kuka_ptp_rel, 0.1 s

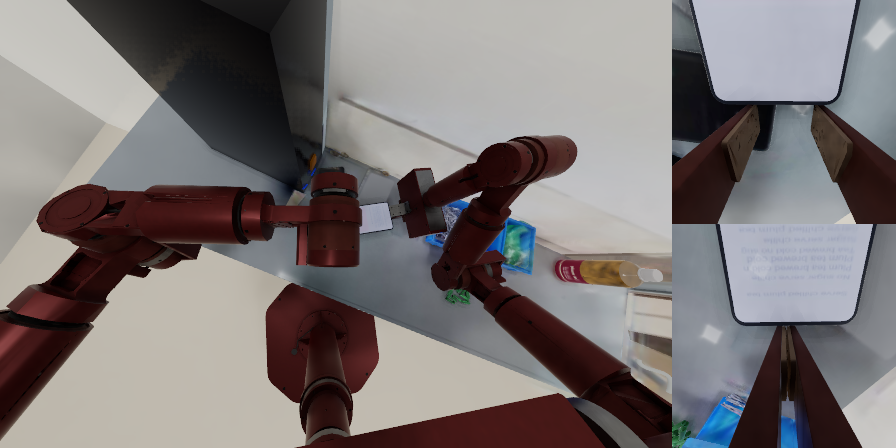R joints 166 -94 -92 -106 5 142 -85, 490 -239 36, -2 10 -99, 100 5 -1, 0. L joints -22 115 -1 -73 -71 88 -11, 478 -61 34, 0 -8 -100, -100 -7 0, 38. Base. Head -8 80. Camera 396 -12 531, 17 -11 -98, -10 -99 9

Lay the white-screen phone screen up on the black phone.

L: PTP_REL {A1 0.00, A2 -0.01, A3 0.00, A4 -0.04, A5 0.00, A6 0.00, A7 -0.05}
L: GRIP(36.4)
SET_base({forward 1.1, left 3.7, turn_left 0.56})
